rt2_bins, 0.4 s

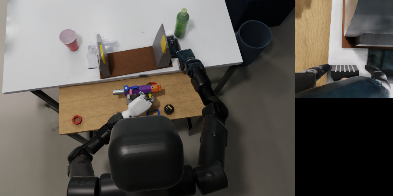R 600 -233 21, 0 28 -96, 99 11 3, 61, tips -19 87 159, -24 165 173, -25 101 110, -42 106 103, -57 111 98. L 409 -56 64, 69 -49 -53, -6 -77 63, 15, tips 6 97 163, 3 129 176, 26 102 112, 42 102 104, 58 110 101. Camera 7 -12 1219, 32 -2 -95, -11 -99 -1

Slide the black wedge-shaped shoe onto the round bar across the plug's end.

0 128 128 128 128 128 128 30 128 128 128 128 128 128 128 128 128 128 128 128 128 128 128 128 128 128 128 128 128 255 128 128 128 128 128 128 128 128 128 128 128 128 128 128 128
